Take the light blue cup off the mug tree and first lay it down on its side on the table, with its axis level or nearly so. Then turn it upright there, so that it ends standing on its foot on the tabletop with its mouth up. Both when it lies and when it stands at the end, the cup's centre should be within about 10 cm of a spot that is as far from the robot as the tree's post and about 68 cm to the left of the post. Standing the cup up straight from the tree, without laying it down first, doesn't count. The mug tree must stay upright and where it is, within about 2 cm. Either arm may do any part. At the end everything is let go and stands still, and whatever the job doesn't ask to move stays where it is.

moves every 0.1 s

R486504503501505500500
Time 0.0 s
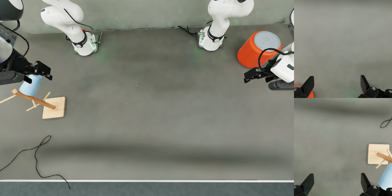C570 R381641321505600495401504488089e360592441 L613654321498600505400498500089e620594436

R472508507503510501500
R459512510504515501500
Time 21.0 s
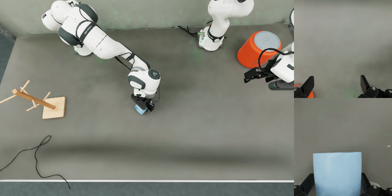C570 R482758322477594475429501571089e408641399 L613654321498600505400498500089e620594436

R498494504
R497496505
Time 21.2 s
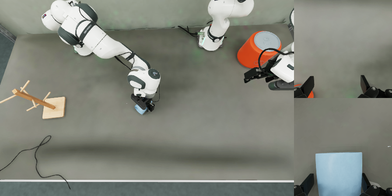C570 R482757322477594475429502570089e408641399 L613654321498600505400498500089e620594436

R497489506507499496500
R497481507513499490500
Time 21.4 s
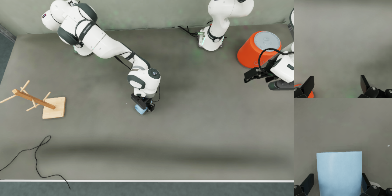C570 R483756322479595476429502571089e407640399 L613654321498600505400498500089e620594436

R495478505518499485500
R492478501520499482500
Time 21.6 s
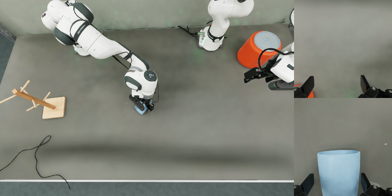C570 R482752322485598485429500571089e402638396 L613654321498600505400498500089e620594436

R491486498520498481500
R493494499520498480500
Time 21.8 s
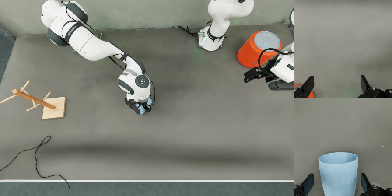C570 R480749321494600495429499571089e397636393 L613654321498600505400498500089e620594436

R496501500519498480500
R499504500519499479500
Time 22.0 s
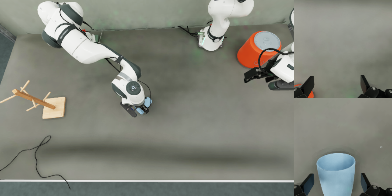C570 R478747321502600504429499570089e391636390 L613654321498600505400498500089e620594436

R502506499520499479500
R504509497520499478500
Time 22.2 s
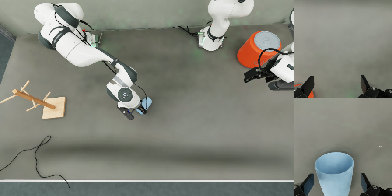C570 R477747321511598513428499570089e387637388 L613654321498600505400498500089e620594436

R504511496521499478500
R506511494521500478500
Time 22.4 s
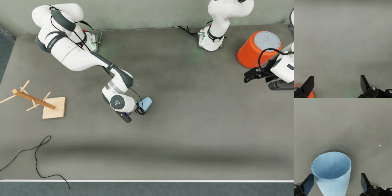C570 R475748321520595523428498569089e382639385 L613654321498600505400498500089e620594436

R510514494516500483500
R514516496510501488500
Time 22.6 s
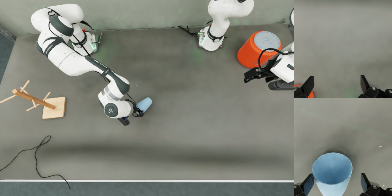C570 R474749320526592530428498569089e380643382 L613654321498600505400498500089e620594436

R517516499506500492500
R518514502504500494500
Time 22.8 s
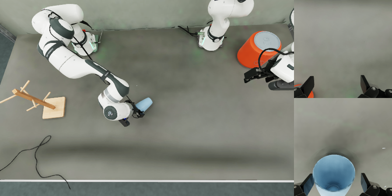C570 R475751321528591532428498569089e379645381 L613654321498600505400498500089e620594436

R517512502503500495500
R514512499502500496500
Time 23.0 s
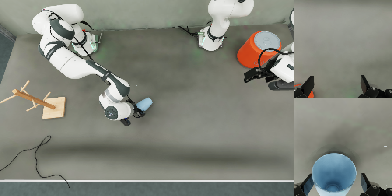C570 R476752322528590532428498569089e380646381 L613654321498600505400498500089e620594436

R513513498501501496500
R512512497501501496500
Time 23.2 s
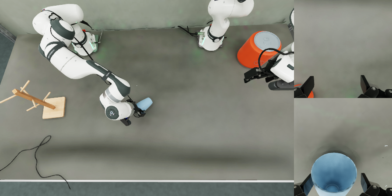C570 R477752322528590533427498569089e380646381 L613654321498600505400498500089e620594436

R512511495501501496500
R511510495501501496500
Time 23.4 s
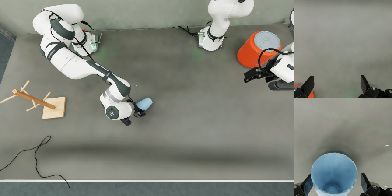C570 R477753323528590533427498569089e380647381 L613654321498600505400498500089e620594436

R510509494501501496500
R510509494501501496500
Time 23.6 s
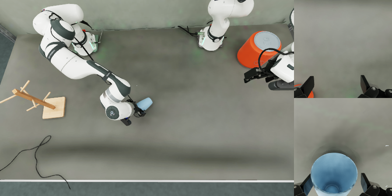C570 R477753323529590533427498569089e380647381 L613654321498600505400498500089e620594436

R510509494501501496500
R509508494500501497500
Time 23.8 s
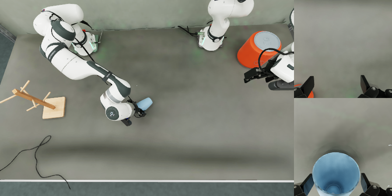C570 R478753322530589533428499569089e380648380 L613654321498600505400498500089e620594436

R506507495
R503504497
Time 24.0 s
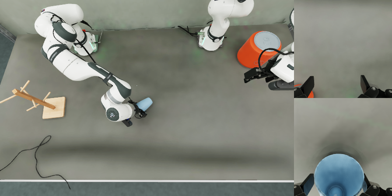C570 R480755322532589533428500569089e381650380 L613654321498600505400498500089e620594436

hold
R499498499
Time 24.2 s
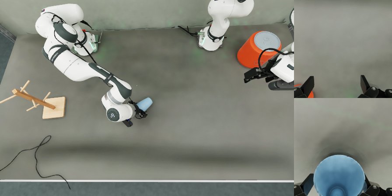C570 R480756321532589533428500570089e382650380 L613654321498600505400498500089e620594436

R498497500
R497498501
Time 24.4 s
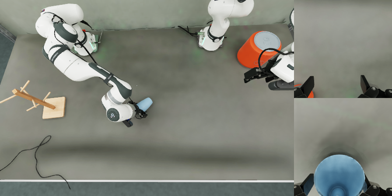C570 R480755321532589533428500570089e382650380 L613654321498600505400498500089e620594436

R497498502
R497499502
R497498502
R497498502
R497498502
R498498502
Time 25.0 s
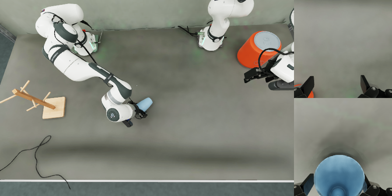C570 R480755321532589533428500570089e382650380 L613654321498600505400498500089e620594436

R498498502500500500460
R498499503501499500460
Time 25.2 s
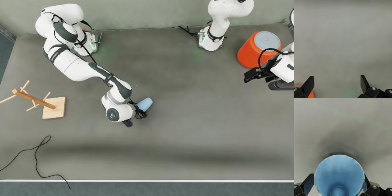C570 R480755321532589533428501570083e382650380 L613654321498600505400498500089e620594436

R498500503501499500460
R497500503501499501460
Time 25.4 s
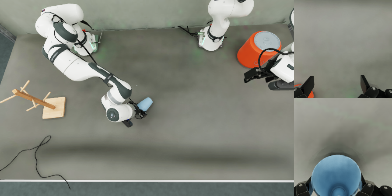C570 R480755321532589533428501569078e382650380 L613654321498600505400498500089e620594436

R498500503501500501460
R498500502500500501460
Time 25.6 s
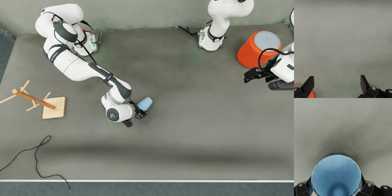C570 R480755321532589533428500569078e382650380 L613654321498600505400498500089e620594436

R499500502
hold
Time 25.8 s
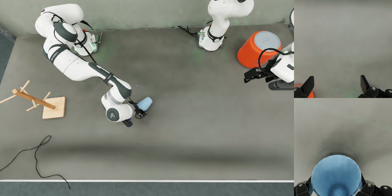C570 R480755321532589533428500569078e382650380 L613654321498600505400498500089e620594436

hold
hold
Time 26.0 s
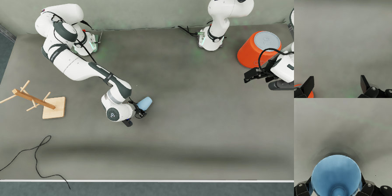C570 R479755322531589533428500569078e382649380 L613654321498600505400498500089e620594436

R500488498494501505490
R499475497488501510490
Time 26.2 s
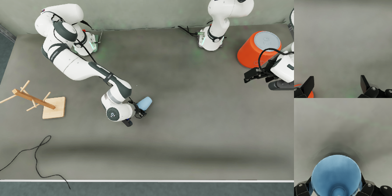C570 R479754322531590532427500569078e382648381 L613654321498600505400498500089e620594436

R499468497482502516490
R499466498478502520490
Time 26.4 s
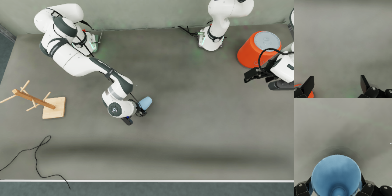C570 R480749321525593525428500569078e384643384 L613654321498600505400498500089e620594436

R498469499476502521490
R498475499475502521490
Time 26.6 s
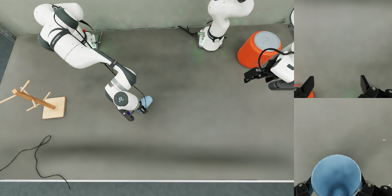C570 R480744322515598515428500570078e388636389 L613654321498600505400498500089e620594436

R497483497475501520490
R497488496475501519490
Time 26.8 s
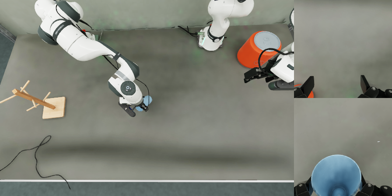C570 R479741322505600504428501570078e391631393 L613654321498600505400498500089e620594436

R499490496476501519490
R501491496476501519490
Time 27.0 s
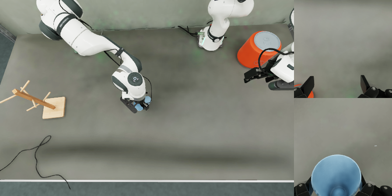C570 R479739322495600492429502570078e395628398 L613654321498600505400498500089e620594436

R503491496476500519490
R503491497476500519490
